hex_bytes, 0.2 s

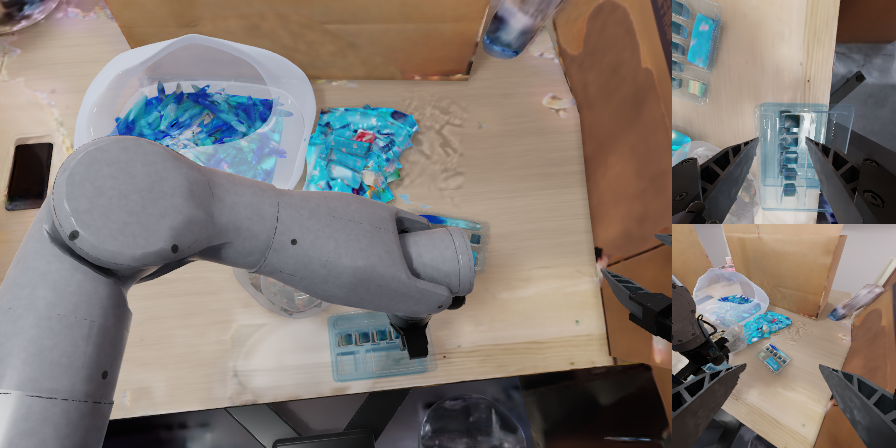R 345 518 193, -39 59 71, 87 -2 49, 82. L 100 757 172, 3 100 -1, 13 -2 -99, 54. Camera 848, 0 91 41, 100 0 0

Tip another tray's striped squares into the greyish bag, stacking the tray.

8008008008008008000157F97E983581F7DA82B676
